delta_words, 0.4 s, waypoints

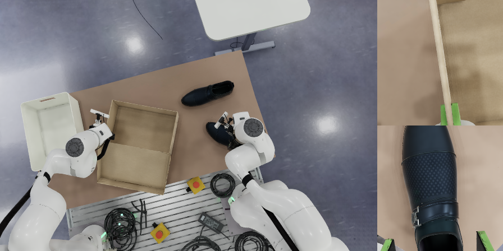R 228 1314 155, 0 100 1, 55 -1 83, 88. L -396 1354 188, 6 95 30, 98 0 -18, 7. Camera 1445, 0 99 16, 100 0 0

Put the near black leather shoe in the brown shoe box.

R right 8 down 8 ccw 3 close 1 L right 0 close 7
